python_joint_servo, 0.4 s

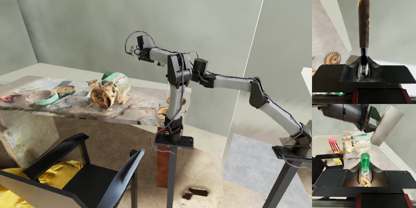R joints 68 149 144 10 0 0, 281 377 274, 38 92 9, 93 -38 0, 22. L joints 41 84 82 -17 35 -66, 398 492 348, 96 8 -27, 28 -19 94, 21. Camera -756 289 655, 86 14 -49, 16 -99 0
right.servo_j([1.185, 2.606, 2.515, 0.182, 0.001, -0.004])
right.gripper.move(0.022)
left.servo_j([0.718, 1.470, 1.430, -0.297, 0.610, -1.160])
left.gripper.move(0.021)

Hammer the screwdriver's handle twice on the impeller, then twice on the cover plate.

right.servo_j([1.159, 2.525, 2.411, 0.204, 0.003, 0.002])
right.gripper.move(0.000)
left.servo_j([0.646, 1.638, 1.562, -0.461, 0.519, -0.754])
left.gripper.move(0.000)
